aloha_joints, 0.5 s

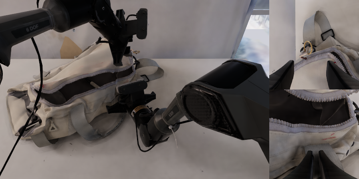R joints 40 139 -68 17 -58 -6, 477 18 47, 90 41 -16, 42 -91 0, 8. L joints -31 128 -120 1 45 67, 528 2 192, 60 -29 -74, -77 3 -64, 44. Camera -6 -36 471, 76 3 -65, 3 -100 -1
[-0.546, 2.227, -2.102, 0.025, 0.777, 1.175, 0.44, 0.701, 2.427, -1.186, 0.295, -1.015, -0.113, 0.08]

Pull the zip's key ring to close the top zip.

[-0.553, 2.248, -2.143, 0.015, 0.784, 1.213, 0.44, 0.701, 2.432, -1.180, 0.297, -1.004, -0.116, 0.08]
